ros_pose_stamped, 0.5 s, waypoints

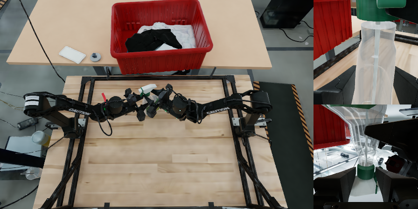R 131 58 235, 58 81 -5, -81 58 -2, 36. L 134 61 165, 48 -85 -20, -87 -49 0, 38. Camera -252 19 926, 43 -1 -90, -1 -100 0
right_pose: {position: {x: 0.1314, y: 0.0575, z: 0.2350}, orientation: {x: -0.338, y: 0.639, z: 0.310, w: 0.617}}
right_gripper: {position: 0.0364}
left_pose: {position: {x: 0.1345, y: 0.0607, z: 0.1646}, orientation: {x: 0.668, y: -0.391, z: 0.547, w: 0.320}}
left_gripper: {position: 0.0383}

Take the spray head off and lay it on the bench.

right_pose: {position: {x: 0.1293, y: 0.0231, z: 0.3799}, orientation: {x: -0.268, y: 0.607, z: 0.383, w: 0.643}}
right_gripper: {position: 0.0000}
left_gripper: {position: 0.0000}
